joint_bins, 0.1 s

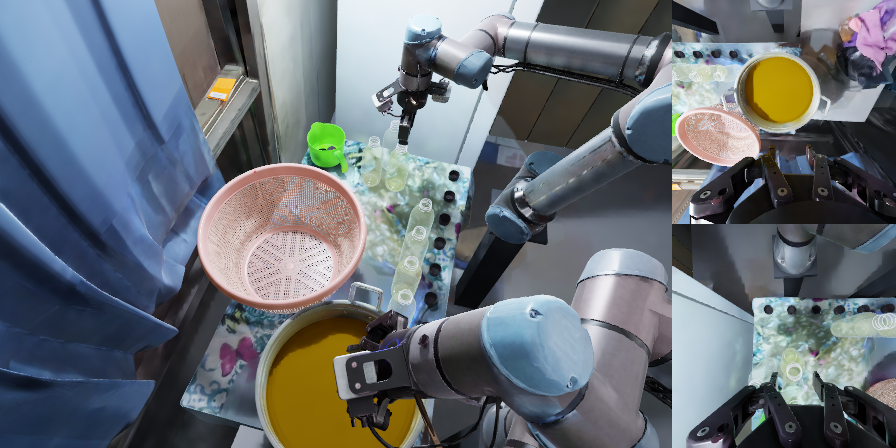R joints 63 -107 122 -104 -90 -23, 373 -344 220, 0 0 -100, 5 100 0, 56. L joints 71 -127 112 -103 -81 -14, 372 358 443, 51 -2 -86, 3 100 0, 52. Camera 356 505 1036, 13 -53 -84, -97 -24 0

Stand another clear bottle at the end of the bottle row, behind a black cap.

129 130 133 121 128 129 162 128 128 128 128 128 128 151
